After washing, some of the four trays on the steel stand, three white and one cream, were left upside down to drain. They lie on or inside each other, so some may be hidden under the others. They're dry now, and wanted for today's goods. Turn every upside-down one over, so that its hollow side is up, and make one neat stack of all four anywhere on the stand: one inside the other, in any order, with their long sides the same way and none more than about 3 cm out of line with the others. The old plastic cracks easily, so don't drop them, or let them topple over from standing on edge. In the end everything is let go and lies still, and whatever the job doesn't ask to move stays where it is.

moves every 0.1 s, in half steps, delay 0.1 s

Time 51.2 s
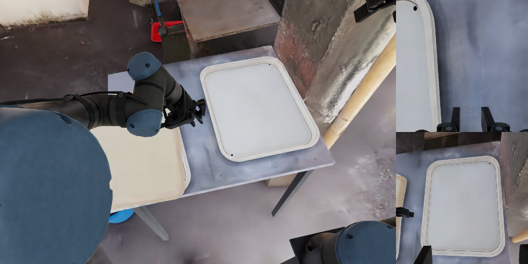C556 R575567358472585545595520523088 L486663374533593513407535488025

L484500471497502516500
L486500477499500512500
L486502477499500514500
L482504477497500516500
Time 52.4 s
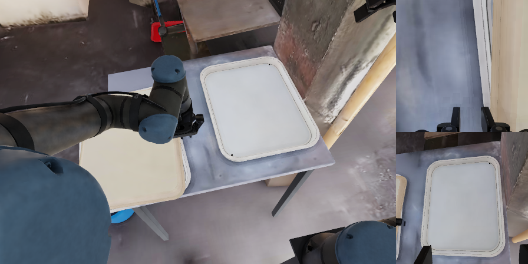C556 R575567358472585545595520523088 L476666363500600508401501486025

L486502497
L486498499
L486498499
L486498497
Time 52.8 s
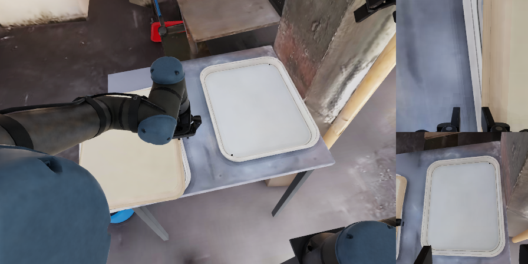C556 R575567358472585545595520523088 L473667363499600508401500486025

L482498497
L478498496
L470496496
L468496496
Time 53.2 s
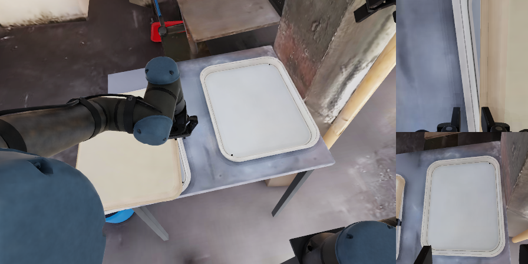C556 R575567358472585545595520523088 L470666362499600508401500486025

L466496495
L472498496
L470498494
L470496496
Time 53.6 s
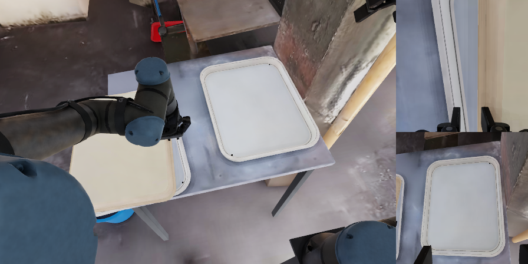C556 R575567358472585545595520523088 L465666362499600508401500486025

L466496495
L470496496
L478498494
L484498497
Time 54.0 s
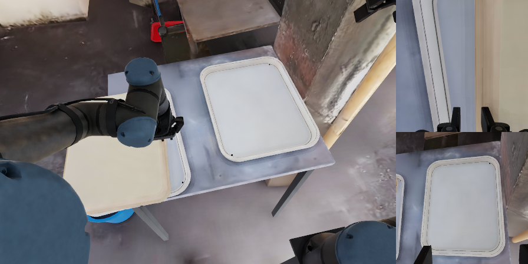C556 R575567358472585545595520523088 L460665361499600508401500486025

L486456495498496498500
L487412493498494496500
L454394494497482486500
L422414496496474478500
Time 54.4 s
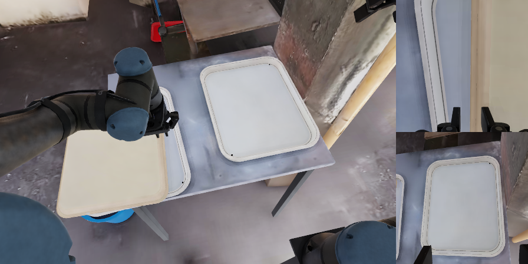C556 R575567358472585545595520523088 L457656360501600507401502483025

L396428496492468471512
L396428496494468471512
L396430496494468471511
L396430496494466471500
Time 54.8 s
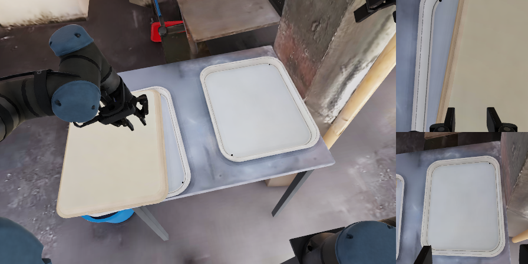C556 R575567358472585545595520523088 L439642359517598504408517464037

L396430496492468471500
L396428496492466471500
L396430496494468471500
L396430496494466471500
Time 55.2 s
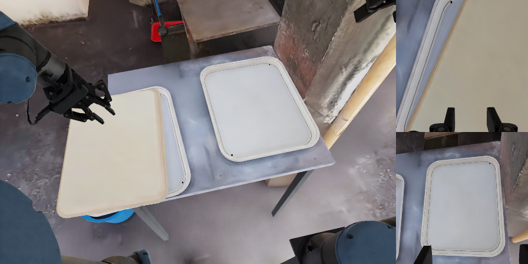C556 R575567358472585545595520523088 L420629358534594505423531445037

L396430496494468471500
L396430496492468471500
L396430496492468471500
L394430496492466471500
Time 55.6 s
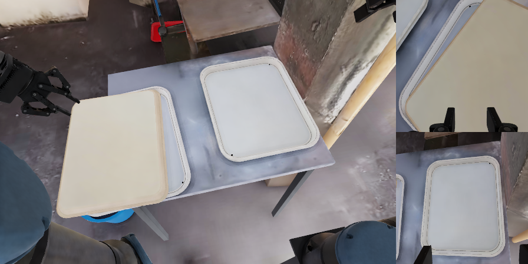C556 R575567358472585545595520523088 L401616357549586510443541429037

L394432496494466471500
L394432496494468471500
L434458497495480482500
L472482500497492492500
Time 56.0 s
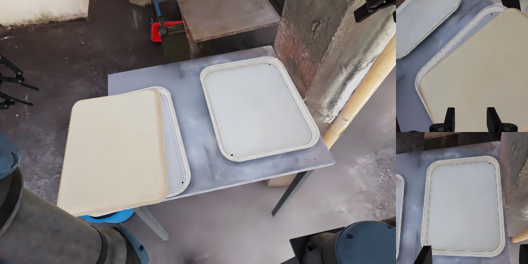C556 R575567358472585545595520523088 L383604356561577518466546418037

hold
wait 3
L498504500498498498500
L492516501491494491500
L484534503477488482500
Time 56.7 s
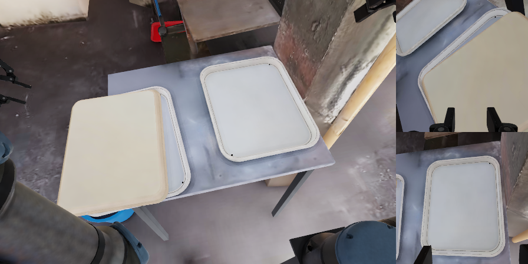C556 R575567358472585545595520523088 L381603356563576518470545416037

L474552502464482471500
L468568502453478462500
L462582499443476454500
L460592499434474449500
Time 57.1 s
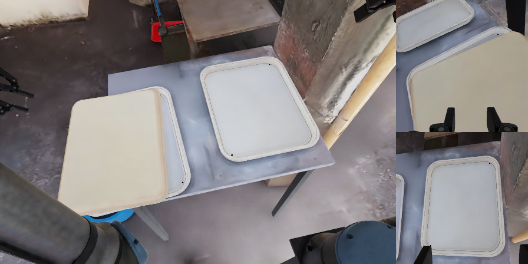C556 R575567358472585545595520523088 L376613357575565509487528405037

L458600495424474444500
L458604495418476442500
L457608491412478439500
L459610489411482437500
